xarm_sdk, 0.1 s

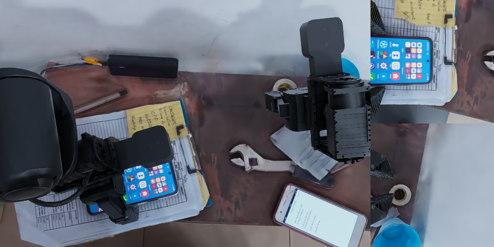R 460 -121 74, 49 10 -87, 20 -98 0, 25. L 293 146 14, 8 -21 -97, -95 -32 -1, 81. Camera 163 39 775, 32 2 -95, 6 -100 0
right.set_servo_cartesian([460.4, -120.5, 74.3, -179.9, -29.9, 11.7])
right.set_gripper_position(223)
left.set_servo_cartesian([293.5, 146.3, 14.2, -179.6, -13.2, -71.7])
left.set_gripper_position(726)

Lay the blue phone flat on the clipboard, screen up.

right.set_servo_cartesian([463.4, -120.9, 69.2, -180.0, -29.9, 11.6])
right.set_gripper_position(219)
left.set_servo_cartesian([293.6, 146.4, 14.2, -179.6, -13.2, -71.6])
left.set_gripper_position(354)
